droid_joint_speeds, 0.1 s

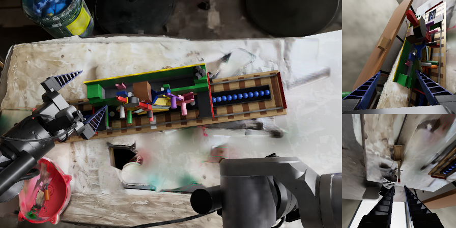R joints -47 -71 89 -136 -29 90 -110, 194 -340 122, 13 -34 -93, 93 37 -1, 31. L joints -6 48 -42 -106 -29 12 70, 400 122 145, 74 -53 -41, -65 -41 -64, 102. Camera 142 -205 855, 26 17 -95, 3 -99 -17

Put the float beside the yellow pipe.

[0.13, 0.10, 0.12, 0.40, 0.19, -0.32, -0.06, 0.71, 0.00, 0.00, 0.00, 0.00, 0.00, 0.00, 0.00, 0.00]
